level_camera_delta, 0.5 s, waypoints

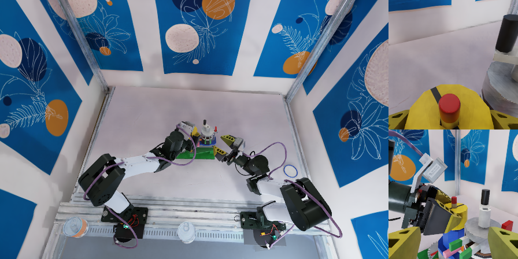R 131 769 428, -80 -18 58, 58 0 81, 55. L 5 818 519, 47 32 82, 87 -1 -49, 57. Camera 991, 2 84 55, 100 -3 0

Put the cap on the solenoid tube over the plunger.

R500500500500500500501 L499507501500500501489
